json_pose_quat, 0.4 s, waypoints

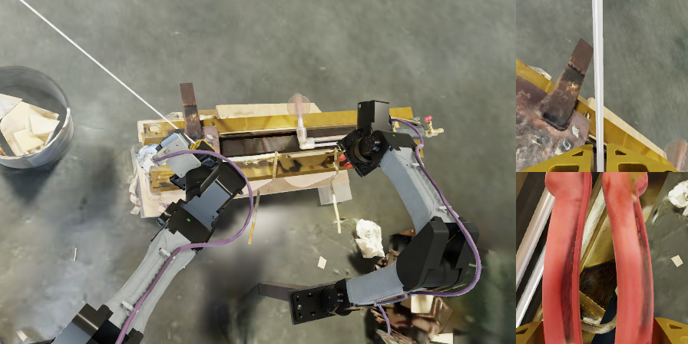R 351 -410 81, 12 -38 -92, -89 -46 8, 50. L 381 14 158, 83 -15 -53, 29 -69 66, 2. Camera 170 189 973, 17 -34 -93, -15 -94 32
{"right": {"position": [0.351, -0.410, 0.081], "rotation": [0.137, 0.839, -0.503, 0.153], "gripper": 0.050}, "left": {"position": [0.381, 0.014, 0.158], "rotation": [0.249, 0.820, 0.305, 0.416], "gripper": 0.002}}

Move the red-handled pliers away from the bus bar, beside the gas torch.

{"right": {"position": [0.371, -0.474, 0.103], "rotation": [0.169, 0.746, -0.612, 0.202], "gripper": 0.009}, "left": {"gripper": 0.000}}
